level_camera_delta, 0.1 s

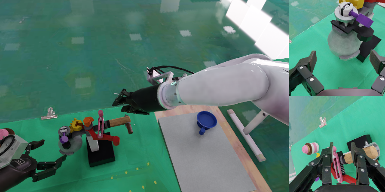R -49 498 380, -57 72 39, 75 65 -12, 34. L -257 591 258, 40 56 73, 87 1 -49, 95. Camera 763, 6 75 65, 100 -7 0

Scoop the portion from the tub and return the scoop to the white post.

R517513515504502499499 L507506509499500499501
